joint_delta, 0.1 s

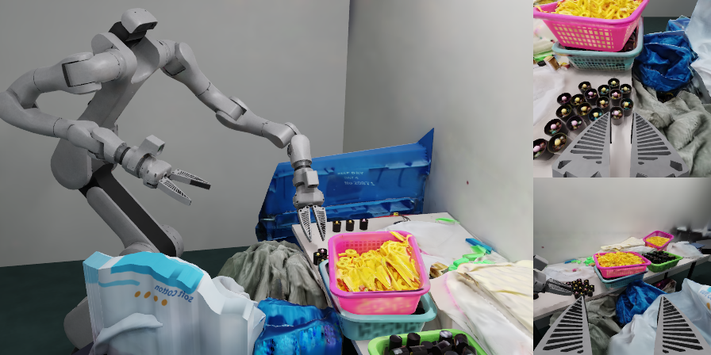R joints -128 0 9 -163 8 -16 4, 340 -259 284, 93 1 -36, 1 -100 1, 119. L joints 20 29 41 -80 -15 36 -38, 624 14 69, 38 -60 -70, -85 -53 0, 35. Camera 1068 -1665 907, -32 88 -34, 94 34 0

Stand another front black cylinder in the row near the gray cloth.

L460482524555510470467502
